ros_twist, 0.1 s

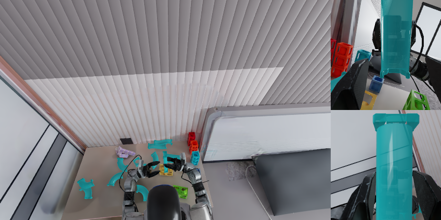R 278 -14 232, 19 87 47, 95 -3 -32, 39. L 266 26 189, 9 -94 33, -94 2 33, 61. Camera -47 -11 1051, 66 -4 -75, -10 -99 -3

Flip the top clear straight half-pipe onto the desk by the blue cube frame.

right_twist: {linear: {x: 0.000, y: 0.000, z: 0.000}, angular: {x: 0.00, y: 0.00, z: 0.00}}
right_gripper: {position: 0.000}
left_twist: {linear: {x: 0.003, y: 0.001, z: -0.001}, angular: {x: 0.00, y: 0.00, z: 0.00}}
left_gripper: {position: 0.060}
